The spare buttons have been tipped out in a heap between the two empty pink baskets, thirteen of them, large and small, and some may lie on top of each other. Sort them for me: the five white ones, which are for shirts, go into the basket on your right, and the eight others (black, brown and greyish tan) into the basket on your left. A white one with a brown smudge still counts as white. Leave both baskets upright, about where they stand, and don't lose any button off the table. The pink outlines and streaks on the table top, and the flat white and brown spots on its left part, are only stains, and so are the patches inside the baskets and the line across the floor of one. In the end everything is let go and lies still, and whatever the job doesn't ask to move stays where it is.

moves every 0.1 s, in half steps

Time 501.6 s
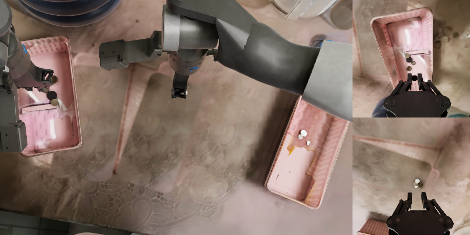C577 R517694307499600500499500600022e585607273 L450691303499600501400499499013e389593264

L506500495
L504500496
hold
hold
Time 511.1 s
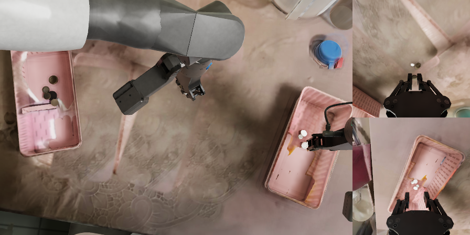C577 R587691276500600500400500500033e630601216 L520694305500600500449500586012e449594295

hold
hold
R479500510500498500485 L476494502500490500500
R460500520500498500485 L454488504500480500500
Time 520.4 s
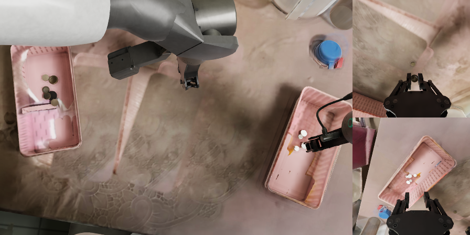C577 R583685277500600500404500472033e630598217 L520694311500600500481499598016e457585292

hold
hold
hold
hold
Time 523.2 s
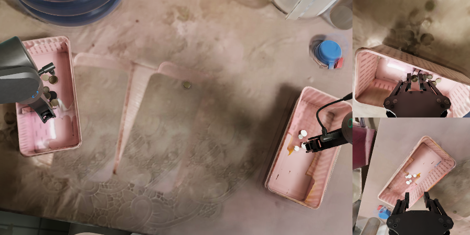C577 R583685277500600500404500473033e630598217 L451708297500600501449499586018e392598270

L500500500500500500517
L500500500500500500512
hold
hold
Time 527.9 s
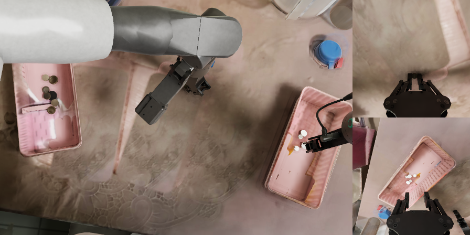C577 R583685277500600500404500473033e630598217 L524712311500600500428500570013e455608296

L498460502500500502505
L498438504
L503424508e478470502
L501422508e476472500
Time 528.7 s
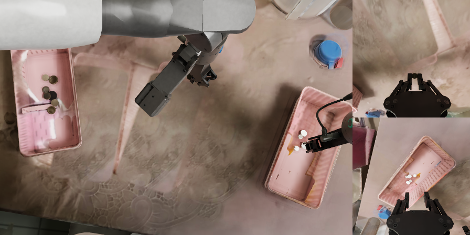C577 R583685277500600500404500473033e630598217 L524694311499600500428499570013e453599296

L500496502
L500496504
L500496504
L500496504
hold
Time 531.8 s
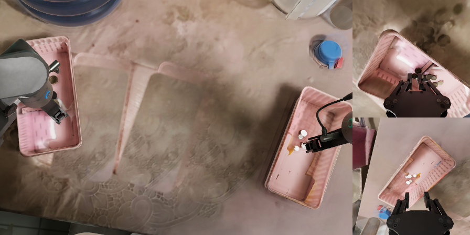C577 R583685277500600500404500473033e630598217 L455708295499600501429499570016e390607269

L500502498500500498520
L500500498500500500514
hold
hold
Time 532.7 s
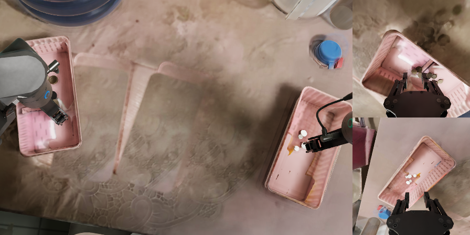C577 R583685277500600500404500473033e630598217 L455705294499600500429500570032e389606268

L498430502e491464485
L501420508e491460485
L499422508
L499436508
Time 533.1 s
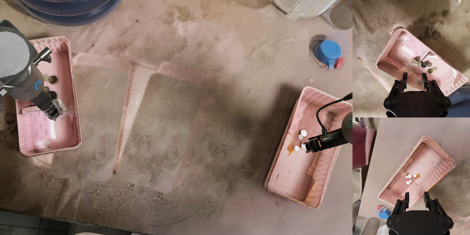C577 R583685277500600500404500473033e630598217 L456692294500600500429500570032e388600265

L499450506
L498468504
L498482504
L498492500
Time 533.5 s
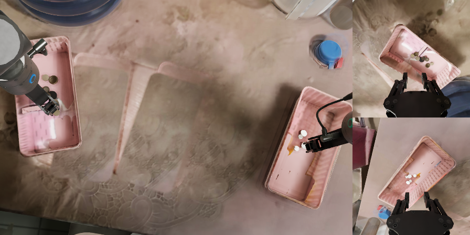C577 R583685277500600500404500473033e630598217 L456685295500600501429499570032e387597264

hold
hold
hold
hold
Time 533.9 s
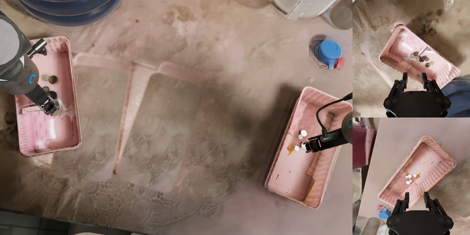C577 R583685277500600500404500473033e630598217 L456684295500600501429499570032e387597264

hold
hold
hold
hold
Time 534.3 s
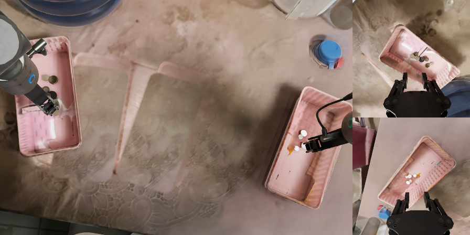C577 R583685277500600500404500473033e630598217 L456684295499600501429499570032e387597264

hold
hold
hold
hold
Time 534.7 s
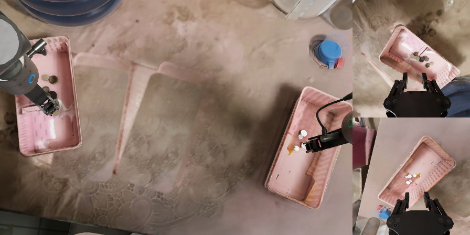C577 R583685277500600500404500473033e630598217 L456684295499600501429499570032e387597264

done
